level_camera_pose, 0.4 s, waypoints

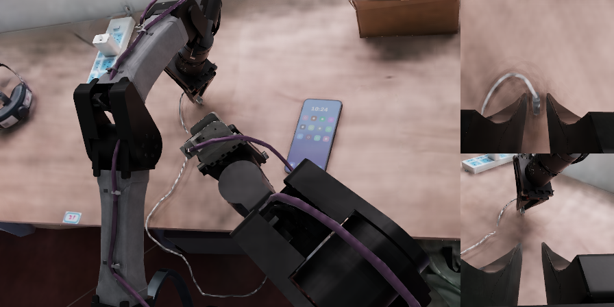R -245 579 395, -44 -4 90, 89 -12 44, 21. L -364 693 597, -58 78 22, 60 23 77, 21. Camera 716, -32 81 50, 93 37 0
R439645349456496590589488544021 L409673399442578522560523577021

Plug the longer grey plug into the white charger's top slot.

R439645349456496590589488544020 L409673399442578522560523577000
